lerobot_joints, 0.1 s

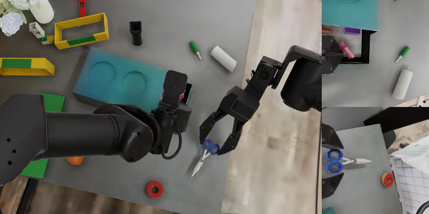R joints -69 -44 89 -81 -28 -18 84, 352 -80 44, -52 44 -73, 65 76 0, 48. L joints 66 158 42 -113 140 -2 39, 478 -2 45, 46 -20 -87, -42 -91 -1, 0. Camera 197 81 901, 31 -4 -95, -12 -99 0
{"right_j1.pos": -68.6, "right_j2.pos": -44.2, "right_j3.pos": 89.4, "right_j4.pos": -81.2, "right_j5.pos": -27.6, "right_j6.pos": -18.4, "right_j7.pos": 84.0, "right_grip.pos": 44, "left_j1.pos": 66.4, "left_j2.pos": 157.9, "left_j3.pos": 41.9, "left_j4.pos": -113.2, "left_j5.pos": 139.5, "left_j6.pos": -1.7, "left_j7.pos": 38.9, "left_grip.pos": 0}

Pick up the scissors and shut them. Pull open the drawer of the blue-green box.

{"right_j1.pos": -67.5, "right_j2.pos": -58.7, "right_j3.pos": 89.8, "right_j4.pos": -105.9, "right_j5.pos": -29.8, "right_j6.pos": 1.5, "right_j7.pos": 64.9, "right_grip.pos": 34, "left_j1.pos": 67.6, "left_j2.pos": 160.3, "left_j3.pos": 43.5, "left_j4.pos": -113.4, "left_j5.pos": 140.8, "left_j6.pos": -3.1, "left_j7.pos": 41.0, "left_grip.pos": 0}
